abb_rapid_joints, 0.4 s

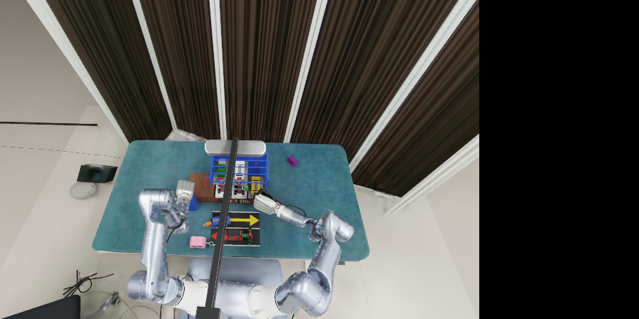R joints 58 -81 -9 -68 -101 70 -60, 475 -125 156, 71 -3 -71, 4 100 0, 11, tips -18 100 100, -38 112 129, -34 77 77, -48 82 64, -65 80 58. L joints -96 -77 24 -108 -11 69 26, 456 248 112, 0 0 -100, 100 1 0, 12, tips -6 102 109, 12 111 143, 13 82 72, 32 78 72, 49 80 66. Camera -93 -35 1273, 56 3 -82, 5 -100 0
T_ROB_R: MoveAbsJ [57.9,-81.5,-9.5,-68.5,-100.6,70.2,-60.5], vmax, fine, tool0;
T_ROB_R: g_MoveTo 11.0;
T_ROB_R: Set_thumb [-18.4,100.3,100.1];
T_ROB_R: Set_index [-38.1,112.3,129.2];
T_ROB_R: Set_middle [-34.3,77.5,77.0];
T_ROB_R: Set_ring [-47.6,81.6,64.5];
T_ROB_R: Set_little [-65.2,80.3,58.1];
T_ROB_L: MoveAbsJ [-96.2,-76.6,24.0,-108.3,-11.2,69.0,26.2], vmax, fine, tool0;
T_ROB_L: g_MoveTo 12.0;
T_ROB_L: Set_thumb [-6.3,102.5,109.0];
T_ROB_L: Set_index [12.0,111.0,143.4];
T_ROB_L: Set_middle [13.1,81.7,71.5];
T_ROB_L: Set_ring [32.4,78.5,72.2];
T_ROB_L: Set_little [49.3,80.1,65.6];

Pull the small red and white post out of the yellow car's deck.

T_ROB_R: MoveAbsJ [51.6,-84.0,-10.9,-62.8,-100.8,73.8,-60.1], vmax, fine, tool0;
T_ROB_R: g_MoveTo 0.0;
T_ROB_R: Set_thumb [-18.4,100.3,100.2];
T_ROB_L: g_MoveTo 0.0;
T_ROB_L: Set_thumb [-6.2,102.4,109.3];
T_ROB_L: Set_index [12.0,110.8,143.3];
